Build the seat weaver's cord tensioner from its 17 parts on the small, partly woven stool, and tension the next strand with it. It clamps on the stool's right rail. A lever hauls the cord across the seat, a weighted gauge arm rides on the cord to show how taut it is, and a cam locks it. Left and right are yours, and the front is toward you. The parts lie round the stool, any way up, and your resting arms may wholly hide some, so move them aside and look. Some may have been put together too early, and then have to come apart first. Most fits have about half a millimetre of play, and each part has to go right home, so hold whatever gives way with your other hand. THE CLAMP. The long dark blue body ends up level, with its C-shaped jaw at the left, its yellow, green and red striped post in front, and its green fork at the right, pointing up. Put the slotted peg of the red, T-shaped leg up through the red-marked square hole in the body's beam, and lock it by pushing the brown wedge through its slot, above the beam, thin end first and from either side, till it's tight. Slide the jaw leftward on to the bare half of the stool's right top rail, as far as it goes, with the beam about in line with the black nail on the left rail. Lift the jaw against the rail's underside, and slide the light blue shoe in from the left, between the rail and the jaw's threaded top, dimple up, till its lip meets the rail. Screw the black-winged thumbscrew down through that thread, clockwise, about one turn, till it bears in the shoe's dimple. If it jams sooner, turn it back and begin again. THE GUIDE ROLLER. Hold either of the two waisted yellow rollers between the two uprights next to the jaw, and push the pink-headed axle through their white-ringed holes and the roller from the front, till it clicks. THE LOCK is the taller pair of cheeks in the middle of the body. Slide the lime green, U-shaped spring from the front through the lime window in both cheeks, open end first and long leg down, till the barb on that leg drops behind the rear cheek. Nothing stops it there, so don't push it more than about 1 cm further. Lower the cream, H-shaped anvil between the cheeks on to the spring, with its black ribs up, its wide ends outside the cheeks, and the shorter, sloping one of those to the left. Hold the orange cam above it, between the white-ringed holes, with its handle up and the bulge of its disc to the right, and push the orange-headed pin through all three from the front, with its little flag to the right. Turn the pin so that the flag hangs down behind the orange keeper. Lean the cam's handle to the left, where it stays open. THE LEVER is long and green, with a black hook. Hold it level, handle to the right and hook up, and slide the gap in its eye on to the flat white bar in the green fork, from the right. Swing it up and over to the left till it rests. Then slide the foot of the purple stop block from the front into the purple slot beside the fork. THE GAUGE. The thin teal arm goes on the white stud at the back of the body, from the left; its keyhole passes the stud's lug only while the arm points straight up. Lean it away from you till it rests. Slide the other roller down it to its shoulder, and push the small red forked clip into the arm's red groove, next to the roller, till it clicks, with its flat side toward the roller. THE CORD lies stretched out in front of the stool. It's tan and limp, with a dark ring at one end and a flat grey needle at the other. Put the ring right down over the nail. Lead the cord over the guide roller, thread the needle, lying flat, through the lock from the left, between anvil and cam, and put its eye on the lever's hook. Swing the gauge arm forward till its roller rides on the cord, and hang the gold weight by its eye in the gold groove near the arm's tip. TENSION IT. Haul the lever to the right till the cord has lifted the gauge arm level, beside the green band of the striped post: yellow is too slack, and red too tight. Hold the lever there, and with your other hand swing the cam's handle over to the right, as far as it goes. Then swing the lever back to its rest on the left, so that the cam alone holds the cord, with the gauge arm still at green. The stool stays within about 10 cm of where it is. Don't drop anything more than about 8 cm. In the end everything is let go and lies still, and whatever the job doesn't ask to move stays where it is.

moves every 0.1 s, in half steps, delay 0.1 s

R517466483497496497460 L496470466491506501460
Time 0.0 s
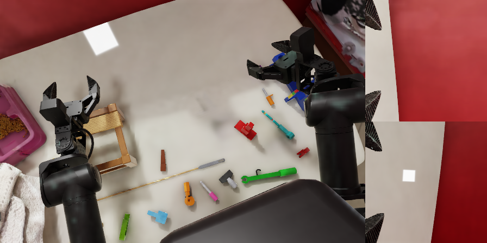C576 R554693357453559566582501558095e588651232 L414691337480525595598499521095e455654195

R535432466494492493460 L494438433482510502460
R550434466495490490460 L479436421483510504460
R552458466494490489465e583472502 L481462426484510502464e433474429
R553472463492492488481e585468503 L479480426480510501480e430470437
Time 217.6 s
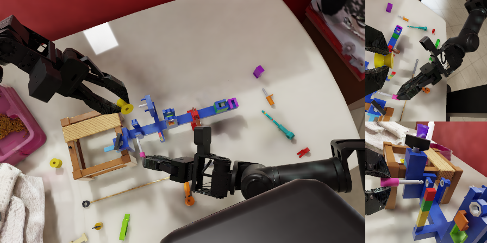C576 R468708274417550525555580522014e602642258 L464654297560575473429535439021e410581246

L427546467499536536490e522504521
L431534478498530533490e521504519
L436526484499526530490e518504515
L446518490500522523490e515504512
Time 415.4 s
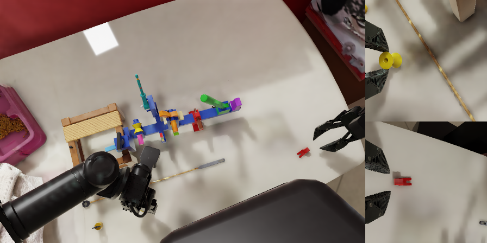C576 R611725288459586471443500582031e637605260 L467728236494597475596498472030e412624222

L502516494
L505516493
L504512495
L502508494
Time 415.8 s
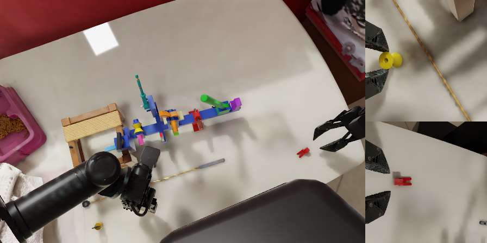C576 R611725288459586471443500582031e637605260 L467730237494597475596499472030e413625222

L502504494
L503502493
L502502494
L502502494
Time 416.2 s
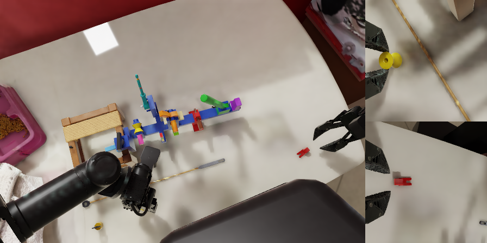C576 R611725288459586471443500582031e637605260 L467731236494597475596499472030e413625222

L503502497
hold
hold
hold
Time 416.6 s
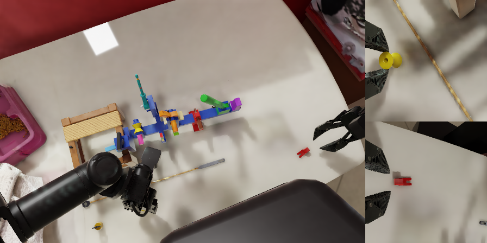C576 R611725288459586471443500582031e637605260 L467731236494597474596498472030e413625222

hold
L500500500500498500515
L500500500500498500515
L498500499500500500513
L498500499500500500506
hold
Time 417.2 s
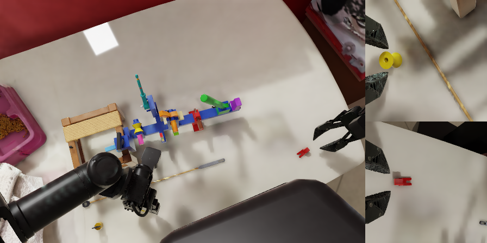C576 R611725288459586471443500582031e637605260 L467731236494596474596498473043e413625222

hold
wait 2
L502480507
L502460511
L501442520
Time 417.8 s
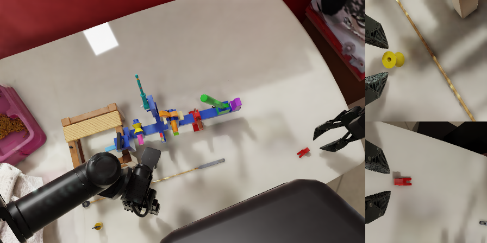C576 R611725288459586471443500582031e637605260 L467728235495596473596498473043e413625222

L501434520
L500458517
L498486512e493482512
L499498504e498488512
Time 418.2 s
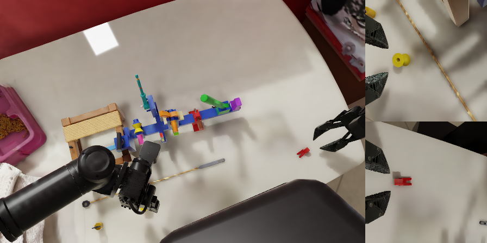C576 R611725288459586471443500582031e637605260 L468719238495596474596498473043e410621223

L497498503
hold
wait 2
L500486500516500498496
L499474497530500494500
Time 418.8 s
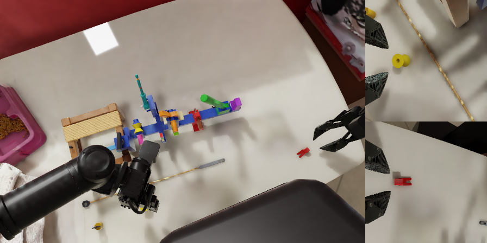C576 R611725288459586471443500582031e637605260 L467718240494598479596500472043e408619220

L502480484531498491500
L503492480532496489500
L503500475532496489500
L502502473531498491500
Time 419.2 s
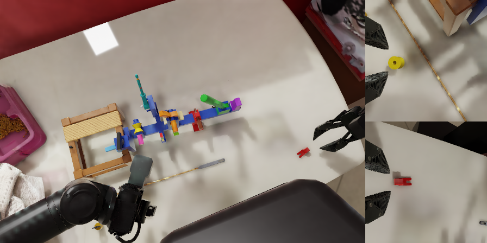C576 R611725288459586471443500582031e637605260 L466716239501600506597501474040e401614205

L503504469531498491500
L503506465530496490500
L502508460529496492500
L502510460529498492500
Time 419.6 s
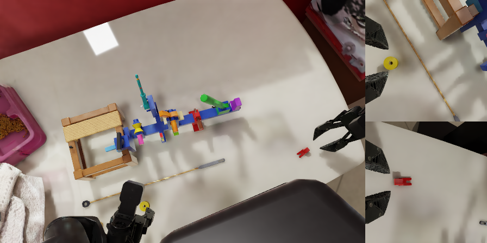C576 R611725288459586471443500582031e637605260 L466716237505595532597502476040e397609189

L505514459528498489500
L501516460530496490500
L497518458529496492500
L498520456527498491500
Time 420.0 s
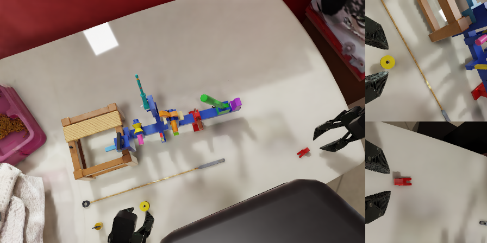C576 R611725288459586471443500582031e637605260 L466717235510584553598502478040e398606179

L497520463529498492500
L500520466529498492500
L501522468529498492500
L500524472531498493500
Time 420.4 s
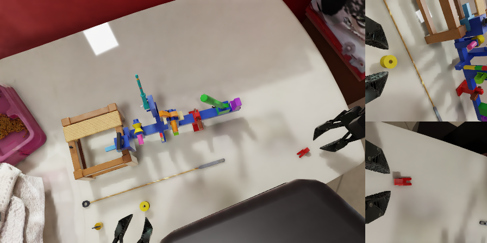C576 R611725288459586471443500582031e637605260 L465719231514568572598501480040e401612175

L503524482521500495500
L504524489511500498500e524542509
L501516503511500498500e521536512
L505514504512502496500
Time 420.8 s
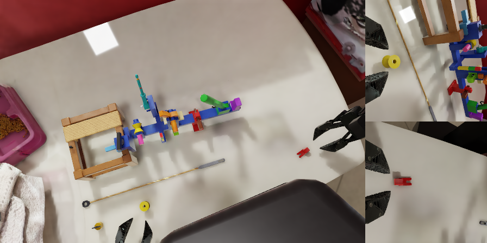C576 R611725288459586471443500582031e637605260 L466723229515556581598500482040e407622176

L502514505511500498500
L504512501507500498500
L503508499
hold
